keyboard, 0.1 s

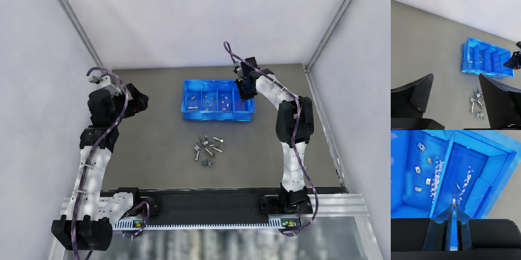R 196 874 638, -12 89 43, 95 -1 30, 5. L -250 651 480, 13 37 92, 92 -39 3, 84. Camera 952, -4 88 47, 100 4 0

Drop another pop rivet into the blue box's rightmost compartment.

R> a1 f1 s1 x5
